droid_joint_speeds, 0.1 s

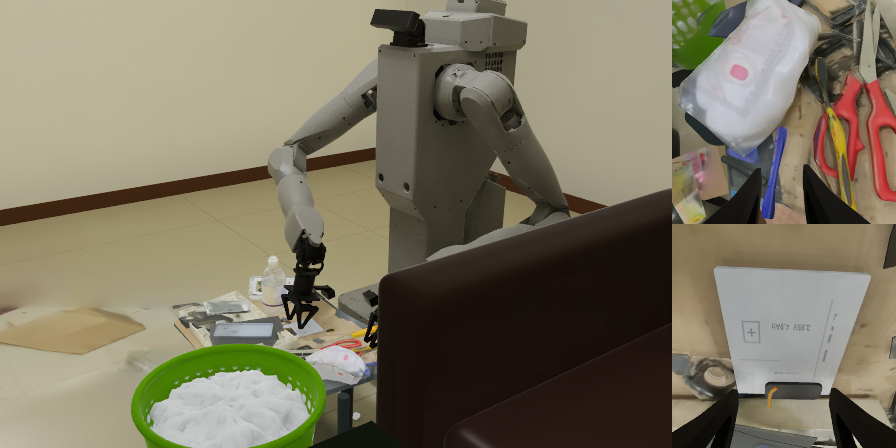R joints -45 -29 89 91 61 13 68, 474 -14 35, 23 -4 -97, 7 100 -3, 60. L joints -30 17 -2 -112 9 36 5, 400 243 64, 69 -15 -71, -22 -98 -1, 27. Camera 1373 1485 967, -54 -77 -34, -82 57 0

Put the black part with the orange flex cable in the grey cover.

[0.00, 0.00, 0.00, 0.00, 0.00, 0.01, 0.00, 0.33, -0.04, 0.02, 0.04, 0.00, 0.01, -0.03, 0.02, 0.70]
